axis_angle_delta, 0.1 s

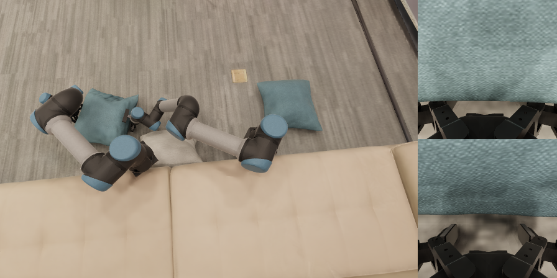R 380 468 18, 16 37 -92, 94 -33 3, 85. L 497 832 16, -10 -39 -92, -95 32 -4, 85. Camera -294 10 1534, 30 -5 -95, -15 -99 0

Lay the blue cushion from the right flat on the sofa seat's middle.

right position: -0.3 0.4 0.3; rotation: 0.96 0.00 0.28 0.3; gripper: 8.5
left position: 0.2 -0.5 0.3; rotation: -0.63 0.46 -0.62 0.3; gripper: 8.5
